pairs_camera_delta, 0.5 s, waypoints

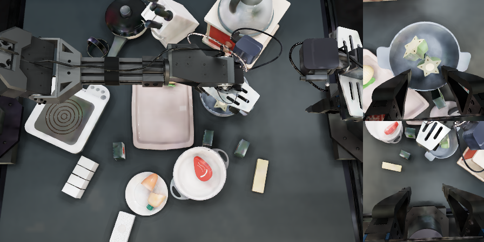R 236 -51 606, -38 24 89, -1 -97 25, 54. L 91 -53 775, 11 10 99, 83 54 -15, 53. Camera 787, -1 -26 -97

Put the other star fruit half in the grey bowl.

R: position x=+0 y=+0 z=+0 rotation rx=+0.0 ry=+0.1 rz=-0.1 | L: position x=-8 y=-4 z=-59 rotation rx=+0.8 ry=+1.3 rz=+1.0 grip=+1
